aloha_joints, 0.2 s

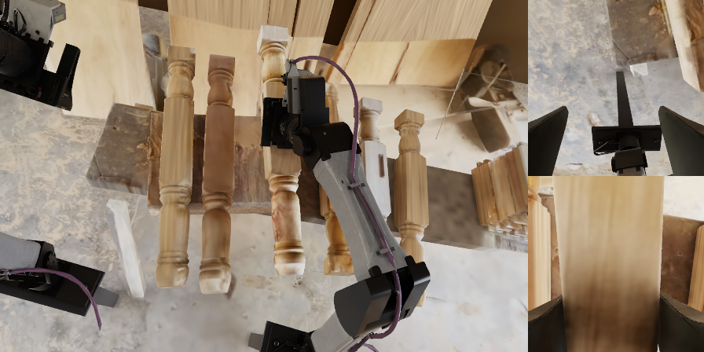R joints 31 106 102 -44 8 9, 418 -79 209, 63 22 -74, 33 -94 0, 66. L joints 11 86 110 -88 6 10, 274 352 301, 44 -2 -90, -1 -100 2, 87. Camera -10 -15 850, 44 -8 -90, 25 -95 21
[0.192, 1.506, 1.919, -1.535, 0.109, 0.182, 1.00, 0.540, 1.858, 1.780, -0.776, 0.140, 0.154, 0.76]

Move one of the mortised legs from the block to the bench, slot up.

[0.157, 1.496, 1.908, -1.526, 0.089, 0.193, 1.00, 0.531, 1.837, 1.770, -0.790, 0.113, 0.132, 0.29]
